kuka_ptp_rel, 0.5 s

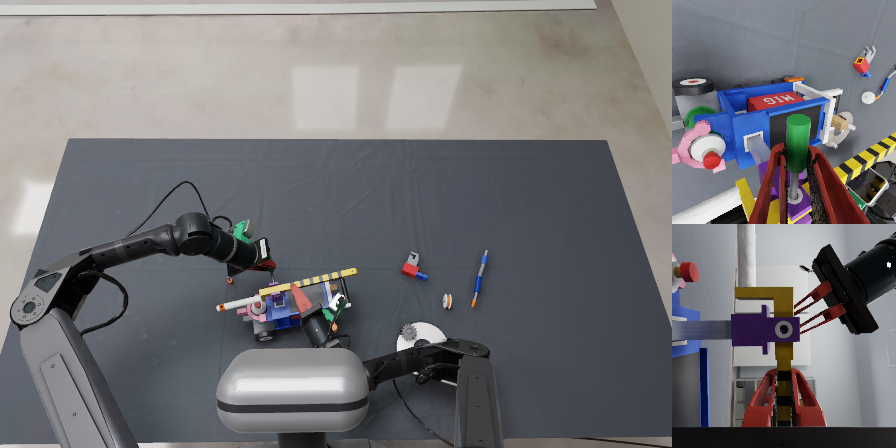R joints -6 159 -47 -132 -78 164, 391 39 223, 88 47 2, -1 -1 100, 12. L joints -42 144 -71 -7 59 -81, 443 95 231, 4 -51 -86, 17 -84 51, 12. Camera 65 -30 1208, 45 -3 -89, -3 -100 2

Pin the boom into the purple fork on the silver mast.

R: PTP_REL {A1 -0.02, A2 0.00, A3 0.00, A4 0.00, A5 0.06, A6 0.00}
R: GRIP(0.0)
L: PTP_REL {A1 -0.08, A2 -0.29, A3 1.08, A4 0.46, A5 -0.09, A6 -0.96}
L: GRIP(0.0)
